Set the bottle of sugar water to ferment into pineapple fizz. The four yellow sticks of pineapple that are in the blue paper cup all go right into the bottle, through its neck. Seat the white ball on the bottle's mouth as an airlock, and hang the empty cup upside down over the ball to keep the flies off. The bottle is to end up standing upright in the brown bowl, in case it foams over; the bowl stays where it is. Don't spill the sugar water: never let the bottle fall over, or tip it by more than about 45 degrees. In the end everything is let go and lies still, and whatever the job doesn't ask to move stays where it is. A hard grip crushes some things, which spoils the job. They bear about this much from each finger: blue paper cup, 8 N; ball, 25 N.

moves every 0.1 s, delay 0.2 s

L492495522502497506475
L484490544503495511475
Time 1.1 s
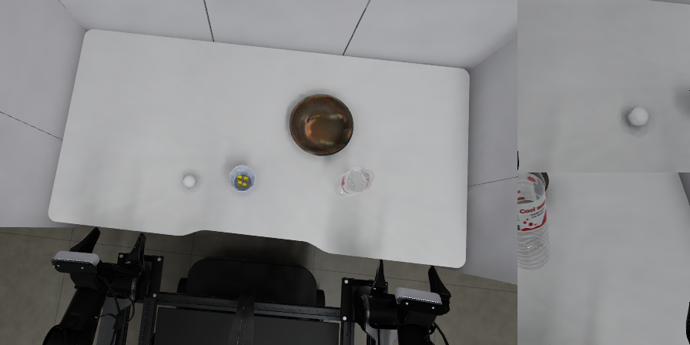C581 R581697231515552584599489489100 L424695247514553584599488491100

L482489568506496519487
L485489581508499524500
L503499585509509526500
L518508584509518527500
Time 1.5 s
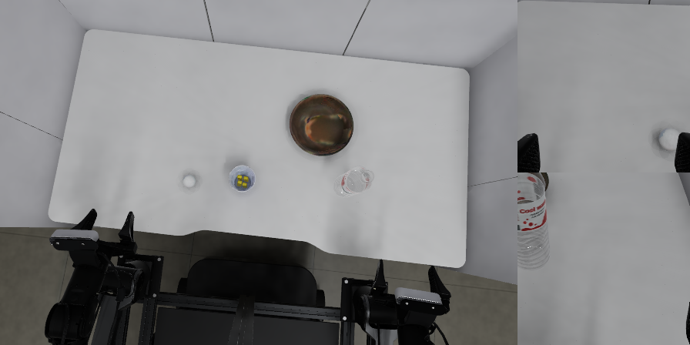C581 R581697231515552584599489489100 L419693261503553585600502495075

L538523570507527523500
L553534558504533518500
L564544537500537510500
L569550522497539505500
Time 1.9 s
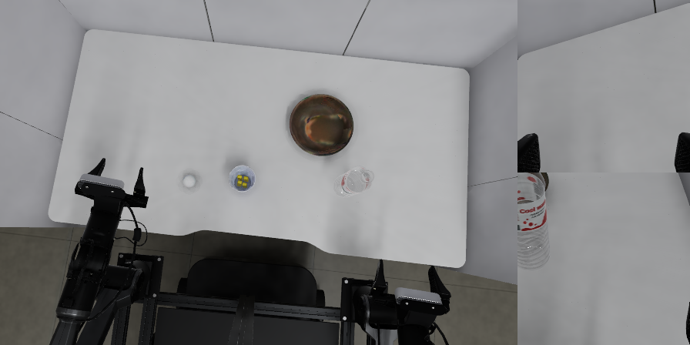C581 R581697231515552584599489489100 L424699286505550587593530478075

L573553500493539497500
L573554485490539493500
L568550469486536488500
L564544459484534485500
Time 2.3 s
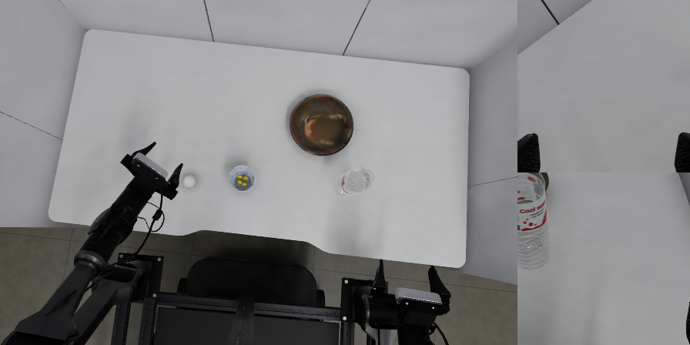C581 R581697231515552584599489489100 L445717294536556575572534440075

L557535450482531482500
L550529445482529481500
L532516462487518487500
L517506479494510493500
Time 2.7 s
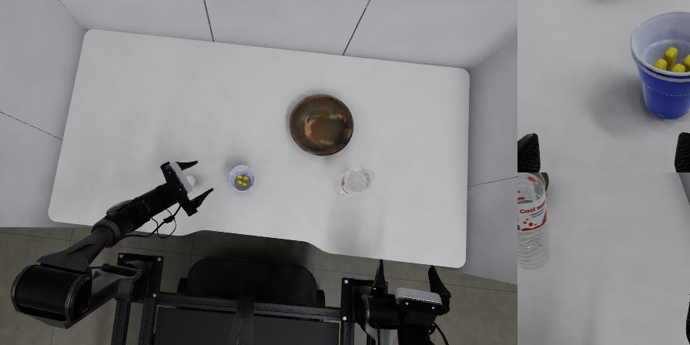C581 R581697231515552584599489489100 L465732281568558545548510413075

L507501492498504497500
L504501495
L503501496
L502501496
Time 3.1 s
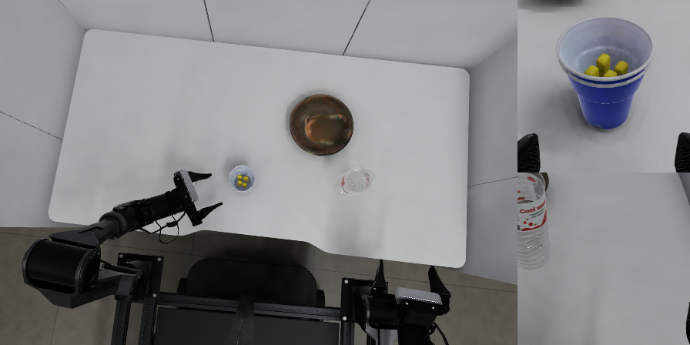C581 R581697231515552584599489489100 L471734275577554533539500408075

L502501497
L501501498
L501500499
hold
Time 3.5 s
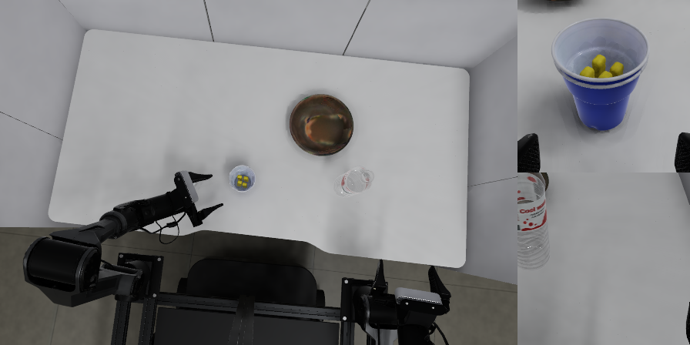C581 R581697231515552584599489489100 L471734274578554531538499408075

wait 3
L509509505
L518518511500499499500
L524522517501498498500
L527521524503497496500
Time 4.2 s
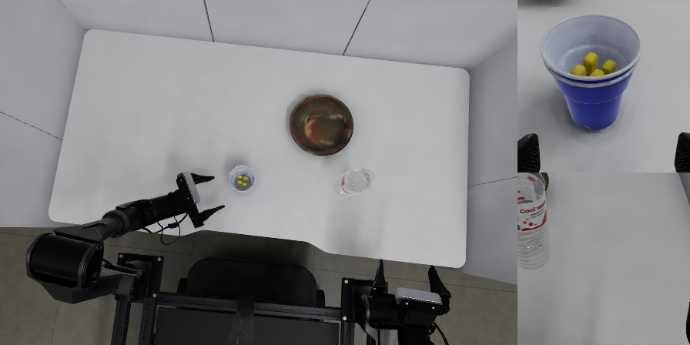C581 R581697231515552584599489489100 L473736273579555529536497407075

L527518523504497495500
L526515521505498494500
L525511519505498494500
L524510518505498493500
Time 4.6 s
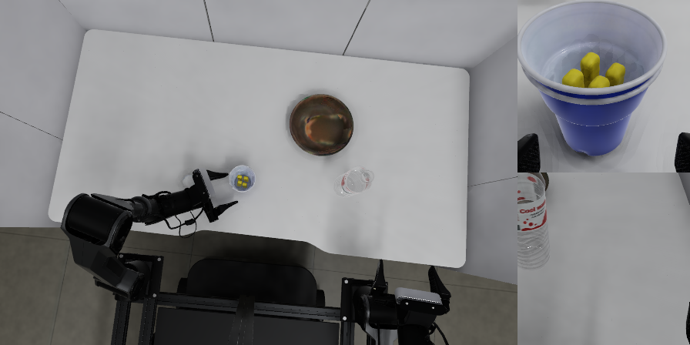C581 R581697231515552584599489489100 L481745277580552529537496407075

L516505514504498495500
L508501510503498497500
L502498508502498499495
L501498507502498499495
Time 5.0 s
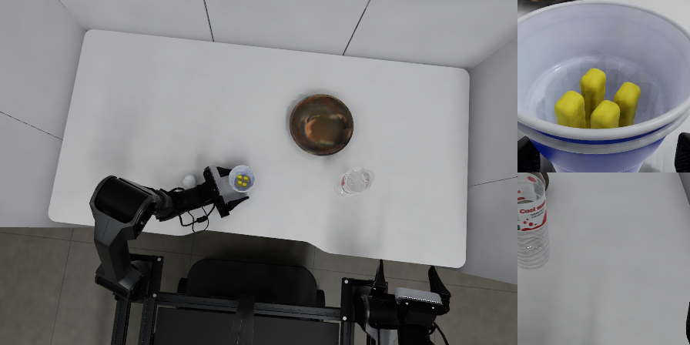C581 R581697231515552584599489489100 L488749281583547531537497407075

L501498507502498500495
L501498507502498500495
L500498505501499500495
L500499503501499500495
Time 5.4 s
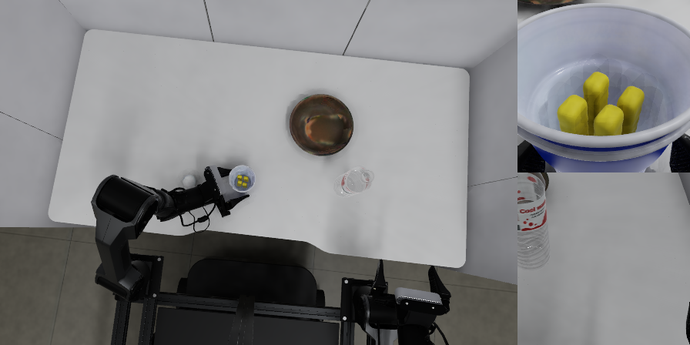C581 R581697231515552584599489489100 L488749281583546532538497407069

L500499502500500500495
L500499501500500500495
L500500501500500500495
L499500500500500500495
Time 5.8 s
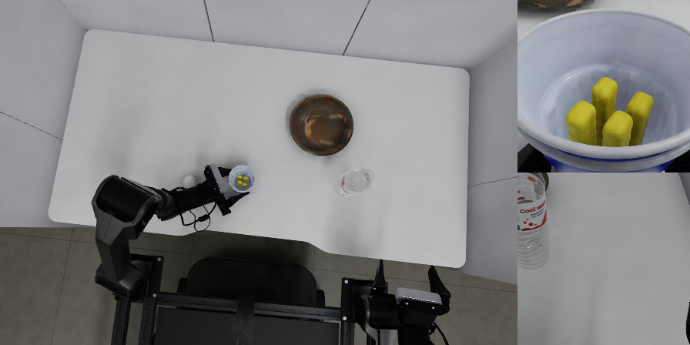C581 R581697231515552584599489489100 L489748282583545533538498408062

L499500500500500500495
L499500500500500500495
L500500499500500500495
L500500499500500500495
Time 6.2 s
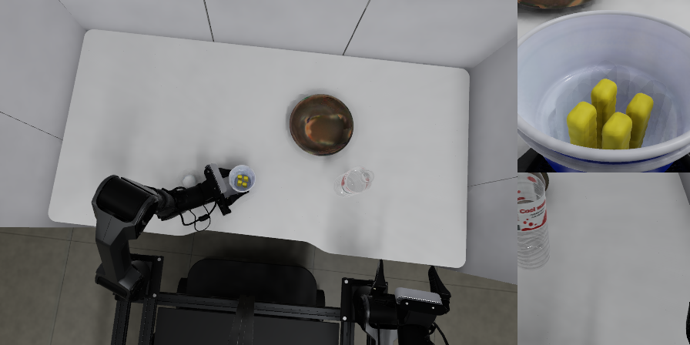C581 R581697231515552584599489489100 L489748282583545533538498408056

L500500500500500500495
L499500500500500500509
hold
hold
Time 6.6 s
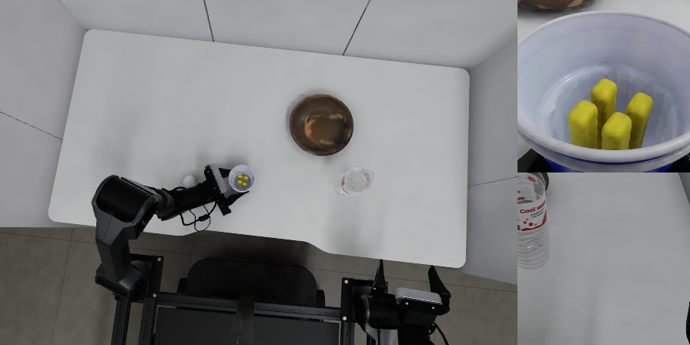C581 R581697231515552584599489489100 L489748282583545533538498408055

hold
L500487499
L500474498
L500469501504504505500
L500470502507507510500
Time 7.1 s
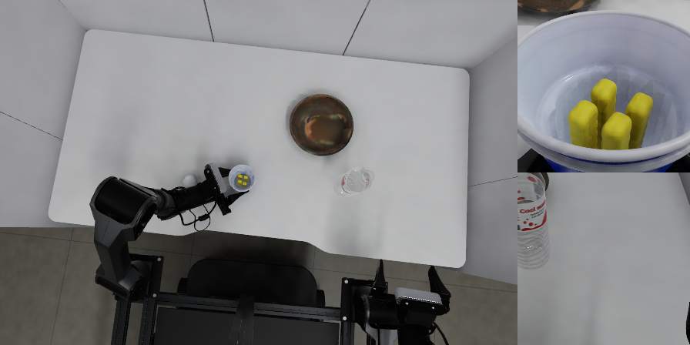C581 R581697231515552584599489489100 L489746283583545534538499408055

L499484507513510517500
L499494513517512521500
L499503517521514524500
L498507519523516526500
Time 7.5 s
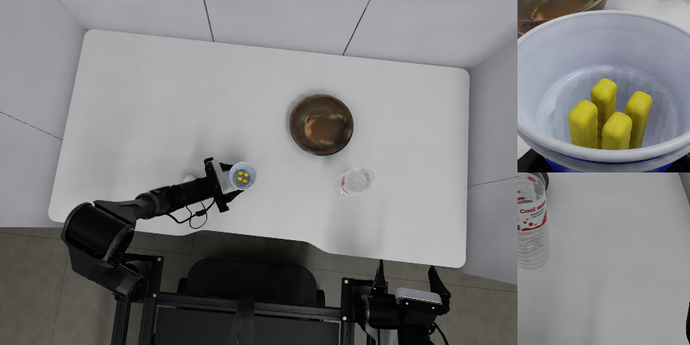C581 R581697231515552584599489489100 L488738285580551532530512406055

L496507521524516527500
L495506523524516527500
L495505522523516528500
L495505521522515528500
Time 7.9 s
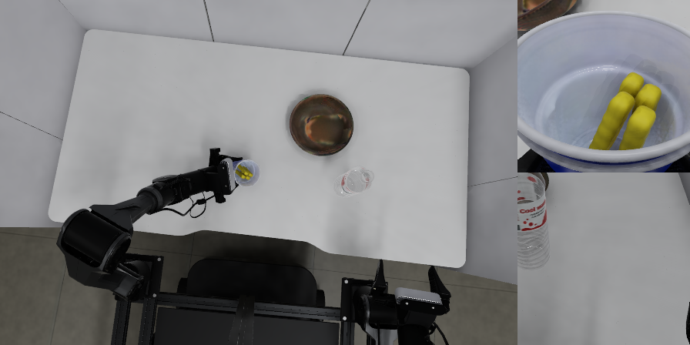C581 R581697231515552584599489489100 L487741292566567534503543410055

L496505518520515528500
L497505516518514527500
L499507512516514527500
L500509508514513528500
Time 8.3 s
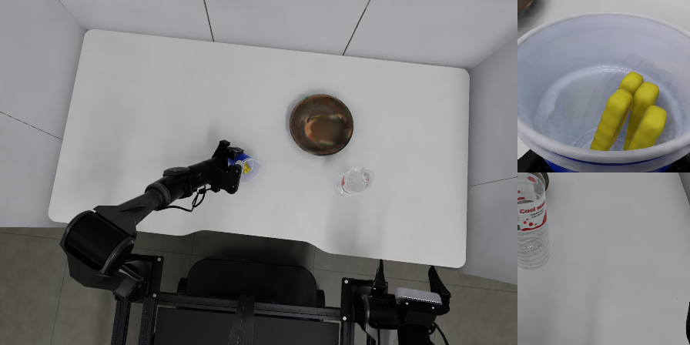C581 R581697231515552584599489489100 L485742297552576539475557422055

L500510505513512528500
L500509503513512528500
L501506503512513526500
L503502503512513524500
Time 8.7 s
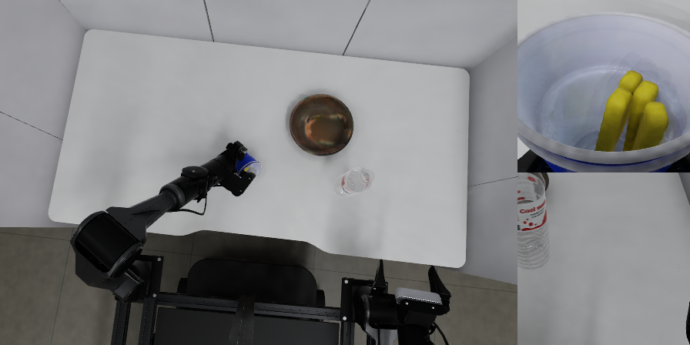C581 R581697231515552584599489489100 L485744300535582544447557437055

L506499503512514520500
L509497503512514517500
L512495504513516515500
L515493504514517514500
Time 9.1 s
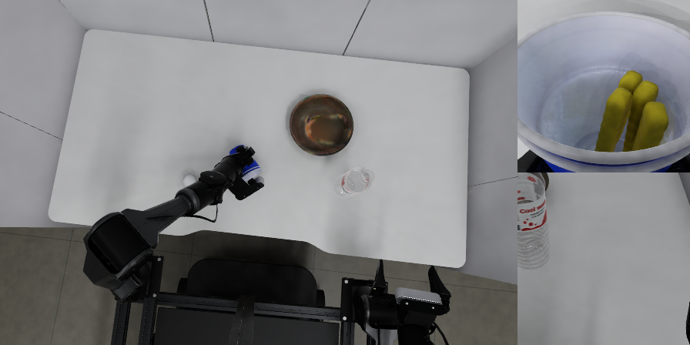C581 R581697231515552584599489489100 L487745300522584550425548454055

L516492507513512512500
L518492509513508511500
L516493509512503510500
L515493509511501509500
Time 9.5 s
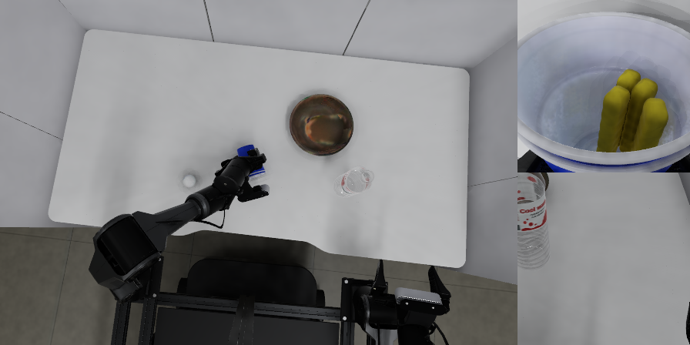C581 R581697231515552584599489489100 L492743301521579557413541474055

L513494507510499508500
L513494506509499508500
L513494506509499507500
L513494505509499507500
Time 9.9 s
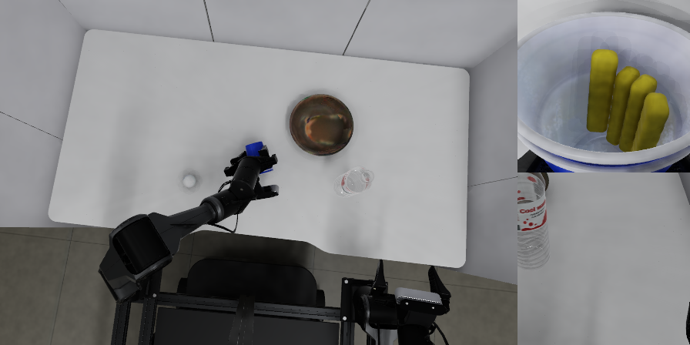C581 R581697231515552584599489489100 L498741303515575565409536480055

L512495505509498506500
L513495505509498505500
L513494506510499504500
L514493506510499504500
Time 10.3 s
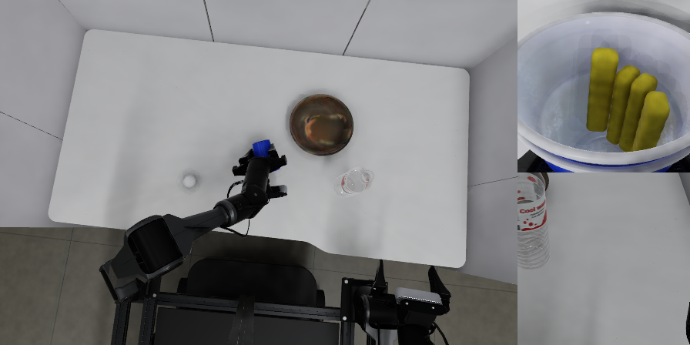C581 R581697231515552584599489489100 L502740304511570571407531483055

L516491506511499503500
L517490506512499503500
L517482507511499501500
L517474507510500499500
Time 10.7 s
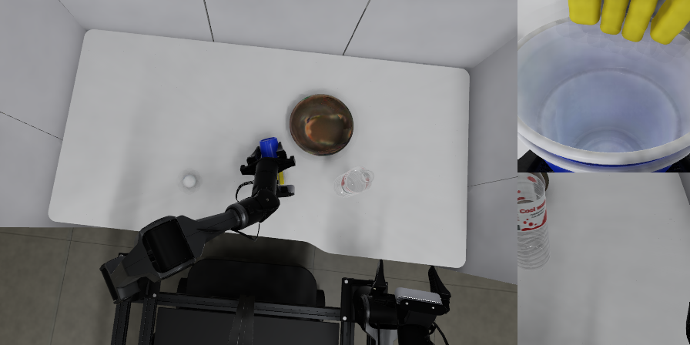C581 R581697231515552584599489489100 L507739306508563577405529486055

L516463511508502497500
L516455513507503496500
L510450523500513494500
L504450531494522491500
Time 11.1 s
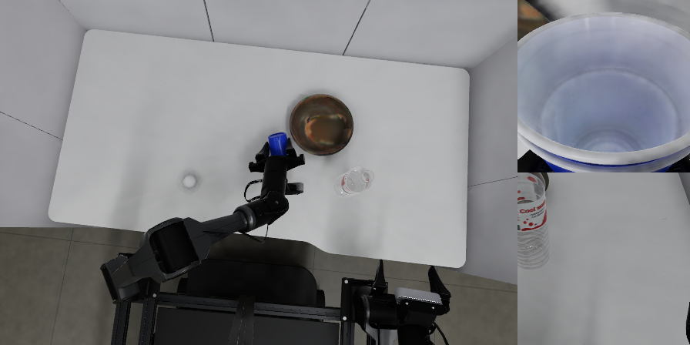C581 R581697231515552584599489489100 L513733308511557582406532490055

L495445534495530487500
L488441531500533485500
L483432522508532483500
L479424515514531483500
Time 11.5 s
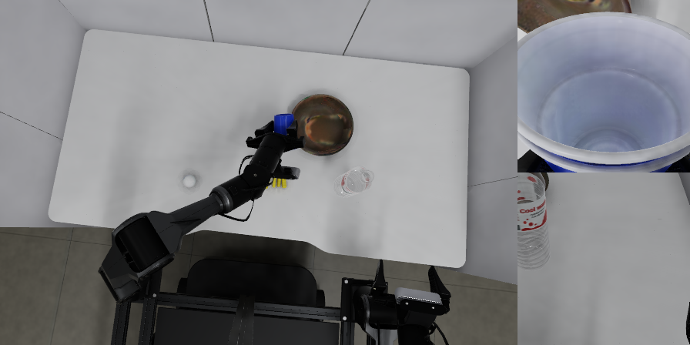C581 R581697231515552584599489489100 L514716318537557573410542512055

L475418506520527482500
L473415501525524483500
L468415496529519484500
L465416491530516484500
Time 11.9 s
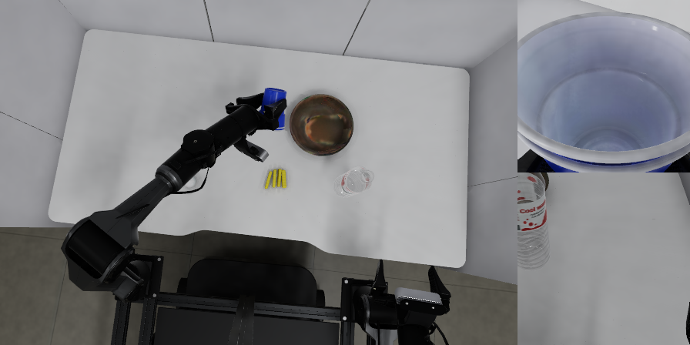C581 R581697231515552584599489489100 L507692324569537562429553547055

L462419485533512485500
L459421481534510485500
L460428477533507487500
L461434475531505488500
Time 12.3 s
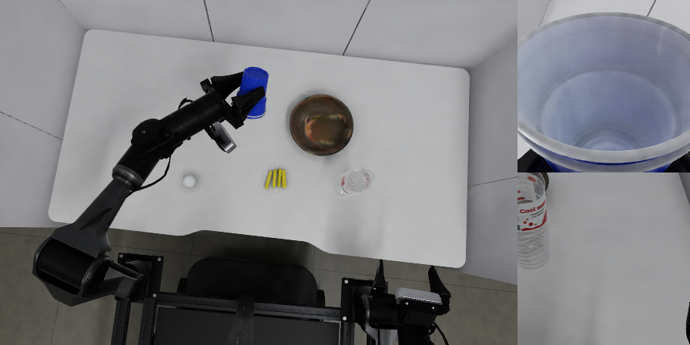C581 R581697231515552584599489489100 L495666322583504555449542575055

L475457482520503492500
L487477490510501495500
L495491497503500498500
L497496499
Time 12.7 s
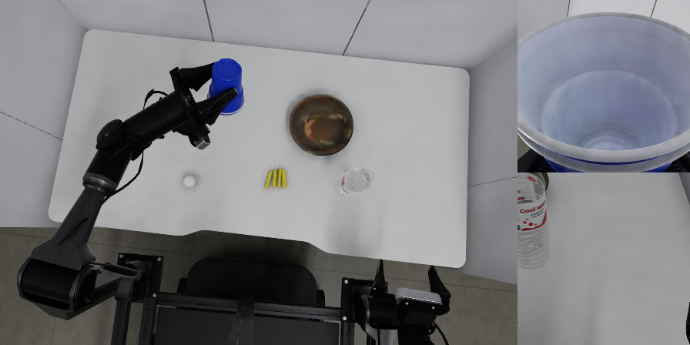C581 R581697231515552584599489489100 L485647316586479547457522588055

L498496499
L498496499
L498496499
L498497500
L499498500
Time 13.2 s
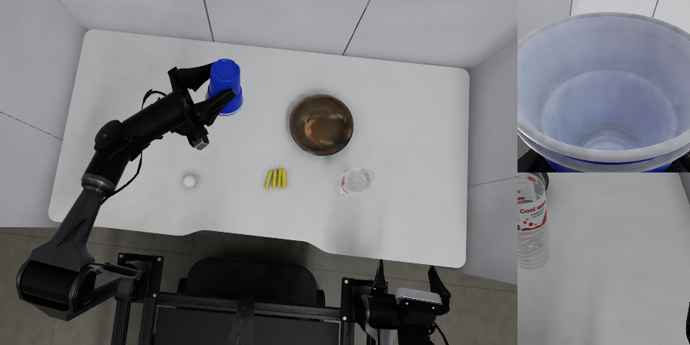C581 R581697231515552584599489489100 L484646315586478547458521588055

hold
hold
hold
hold
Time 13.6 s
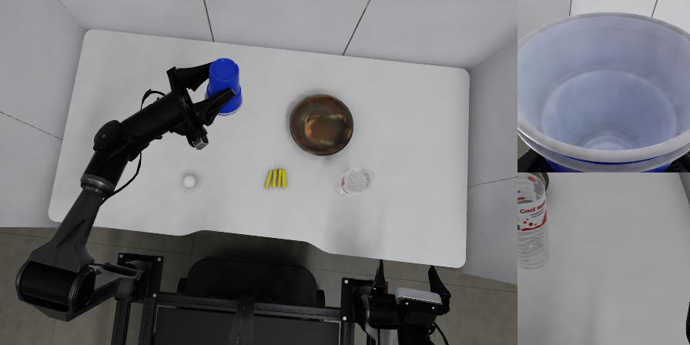C581 R581697231515552584599489489100 L484646315585477547457521588055

R496489508497497501465
R492479517494494503465
R486467533490492504479
R481461545488490505500
R477464556488490506500
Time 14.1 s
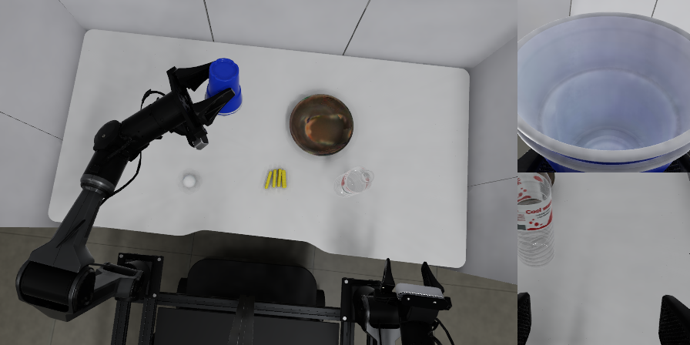C581 R579694234511557581599489493068 L484646315585477547457521588055

R475470562488490505500
R472481565488491505500
R471489566488492505500
R476496558490494503500
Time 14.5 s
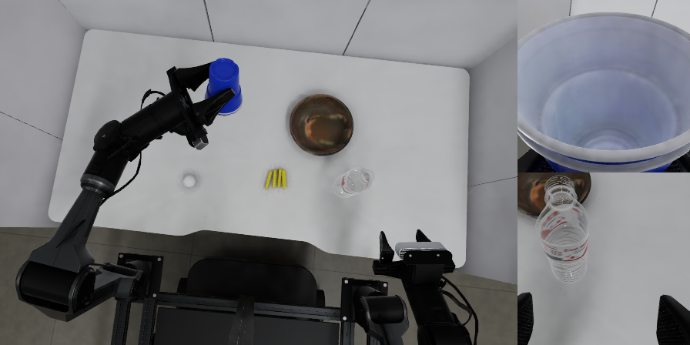C581 R571684251499570571600495507067 L484646315585477547457521588055

R477500549493495503500
R484500530496497502500
R491499516
R496498508
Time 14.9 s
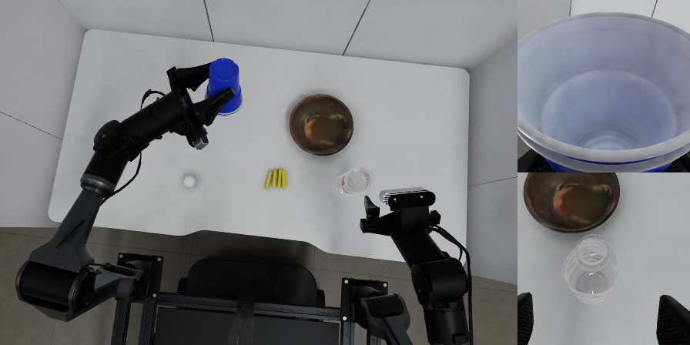C581 R564683268493579561599499514067 L484646315585477547457521588055

R498498505
R498498505
R498498504
R499498502
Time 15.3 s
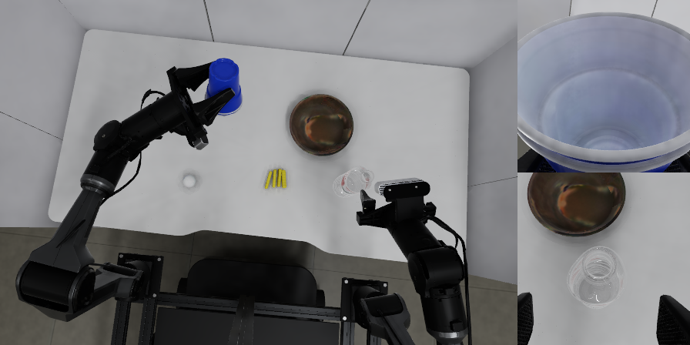C581 R563683270492580560599499515067 L484646315585477547457521588055

hold
hold
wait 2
R501511504507500500483
R503522508514501501483
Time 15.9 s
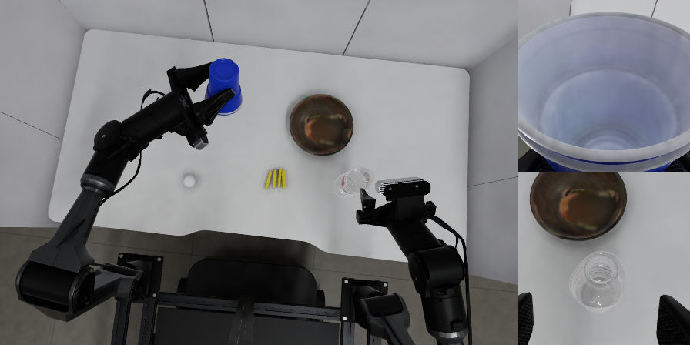C581 R562682271491579561599500514067 L484646315585477547457521588055

R503533512517501501491
R503532513520501502500
R503526516515501501500
R502520518510501500500
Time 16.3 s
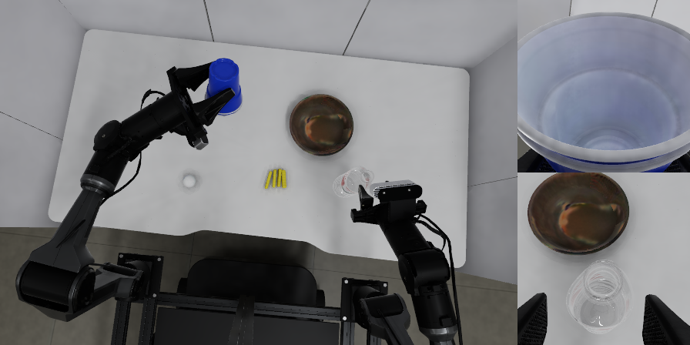C581 R562691274489571570599501515051 L484646315585477547457521588055

R501516519505501499500
R501517519
R501514512500500499460
R501509505500500499460
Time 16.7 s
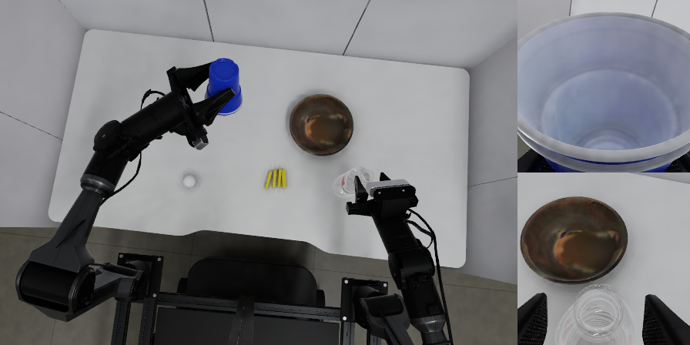C581 R561697281489561578599501513051 L484646315585477547457521588055

R502507500500500498464
R503505499500500499476
R502505498499500499476
R502505498499499498476
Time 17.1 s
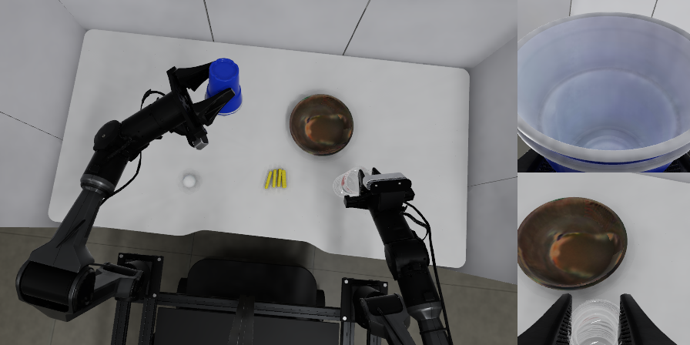C581 R561699283489562578599501513024 L484646315585477547457521588055

R502505498
R502505498
R502504498
R501504498
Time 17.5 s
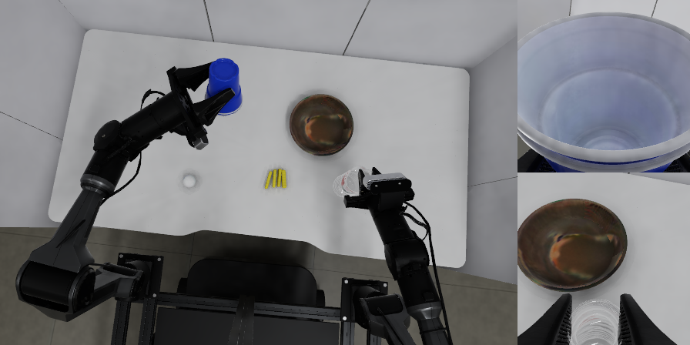C581 R561699283489561578599501513024 L484646315585477547457521588055

R501504498
R501504498
R501504498
R501504498
R501503498
R501503498
R501503498
R501503498
R501503498
R501503498
R501503499
R501502499
R501502499
hold
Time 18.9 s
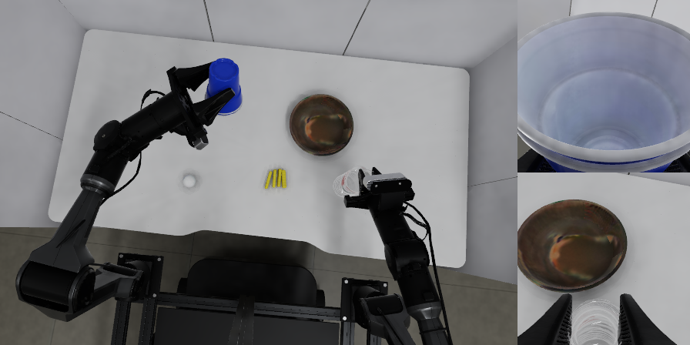C581 R561699283489561579599501513024 L484646315585477547457521588055

R499489499
R498476499
R498464500
R497452502
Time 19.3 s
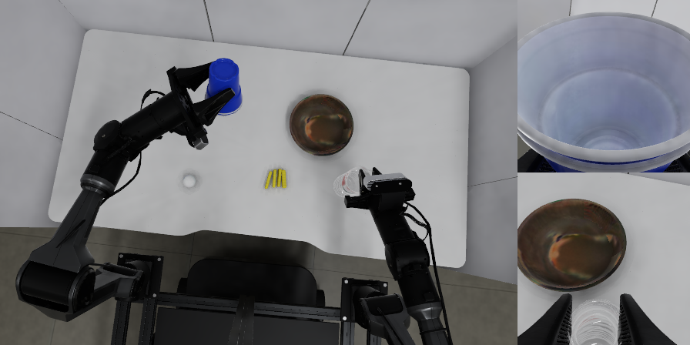C581 R562699282490562578599500513024 L484646315585477547457521588055

R493441511506499503490
R489429522511500505490
R482429540514499507490
R478437551514499508490
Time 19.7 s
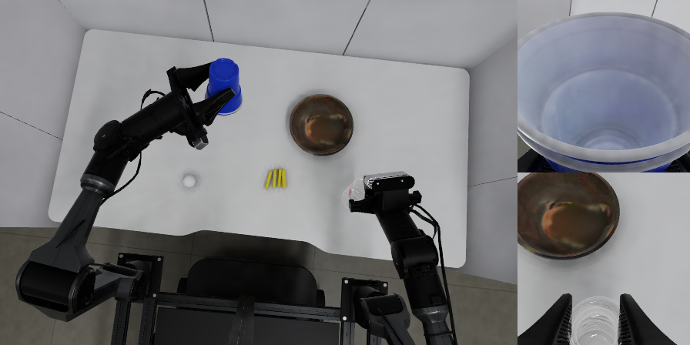C581 R564695279493572569599495515024 L484646315585477547457521588055

R473448558513498508490
R471454561512497508490
R469458562512497508490
R468460562513497508490
